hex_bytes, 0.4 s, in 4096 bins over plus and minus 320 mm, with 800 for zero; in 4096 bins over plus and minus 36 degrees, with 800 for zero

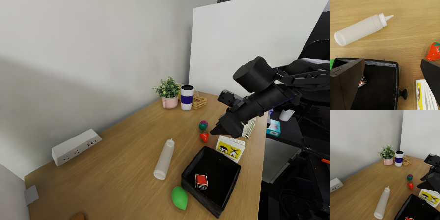R 168 272 304, -56 79 23, 60 20 77, 66. Camera 652, -2 53 85, 100 4 0

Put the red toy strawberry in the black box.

7BEA6C97861A7BDD983E0
